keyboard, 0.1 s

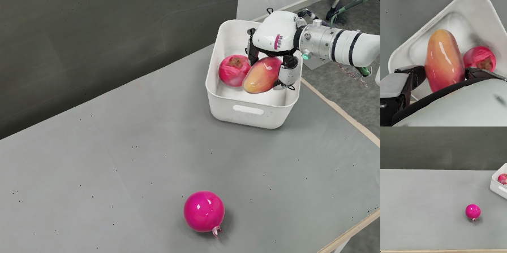R 168 636 657, -15 98 11, -62 -17 77, 58, tips 9 30 159, 8 113 166, -3 67 86, -21 69 81, -40 70 72. Camera 752, 0 78 62, 100 1 0

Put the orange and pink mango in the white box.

> f16 s1 k1 l1 x43
